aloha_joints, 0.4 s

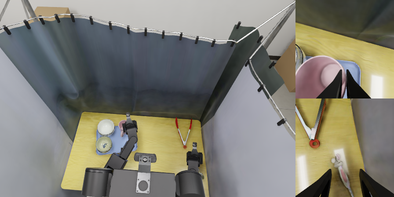R joints 19 13 -10 -122 2 -2 68, 290 -342 104, 57 -30 -76, -14 -95 28, 45. L joints 16 -1 -26 95 -12 43 -72, 479 148 130, 67 24 -71, 31 -95 -2, 7. Camera -137 -8 1357, 57 2 -82, 7 -100 2
[0.278, -0.022, -0.456, 1.662, -0.203, 0.742, -1.259, 0.07, 0.327, 0.220, -0.167, -2.127, 0.030, -0.042, 1.183, 0.45]

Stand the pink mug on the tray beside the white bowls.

[0.270, -0.005, -0.446, 1.582, -0.154, 0.753, -1.183, 0.00, 0.327, 0.220, -0.167, -2.127, 0.030, -0.042, 1.183, 0.45]
